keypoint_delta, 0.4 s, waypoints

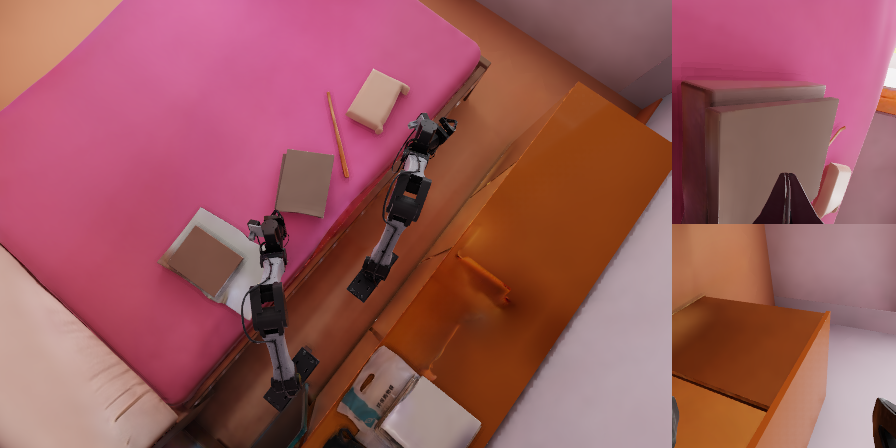R 404 1292 591, 71 44 56, 34 -90 27, 98. L -230 1398 308, -9 58 81, -10 -82 57, 0. Camera 1728, 0 98 19, 100 0 0

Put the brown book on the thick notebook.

R500500500499504499502496501 L453523515457535463464530459
